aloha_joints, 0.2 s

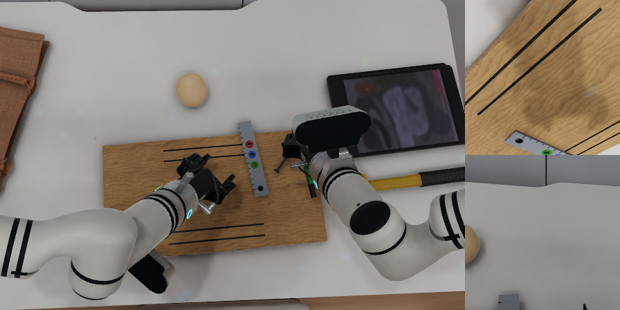R joints 60 85 0 103 5 -60 -60, 392 -140 84, 62 10 -78, 17 -99 1, 9. L joints -55 -94 165 106 -10 -54 102, 326 6 91, 47 -40 -79, 66 76 1, 49. Camera 150 13 853, 26 -4 -97, -3 -100 4
[-0.953, -1.639, 2.886, 1.849, -0.173, -0.947, 1.785, 0.79, 1.047, 1.487, -0.002, 1.795, 0.087, -1.055, -1.047, 0.15]

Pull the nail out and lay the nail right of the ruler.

[-0.777, -1.395, 2.851, 2.004, -0.136, -0.840, 1.852, 0.81, 1.121, 1.715, 0.043, 1.669, 0.168, -1.151, -1.066, 0.00]
